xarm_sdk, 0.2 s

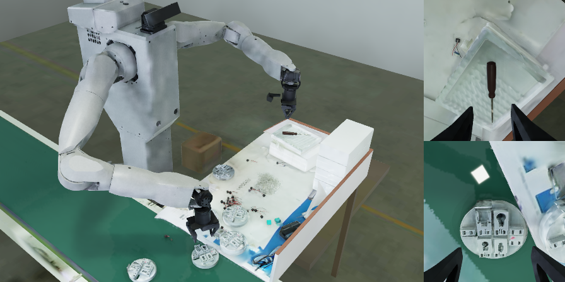R 528 -294 82, 0 0 -100, 54 84 1, 67. L 492 464 231, -1 1 -100, -44 90 1, 37. Camera 1230 -1276 1348, -46 68 -56, 83 56 0
right.set_servo_cartesian([527.9, -294.2, 82.2, 179.7, 0.0, 147.4])
right.set_gripper_position(628)
left.set_servo_cartesian([492.0, 464.5, 231.1, 179.5, -0.1, -153.7])
left.set_gripper_position(350)

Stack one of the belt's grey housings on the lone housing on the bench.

right.set_servo_cartesian([527.3, -293.3, 70.1, 179.9, -0.3, 147.7])
right.set_gripper_position(630)
left.set_gripper_position(355)
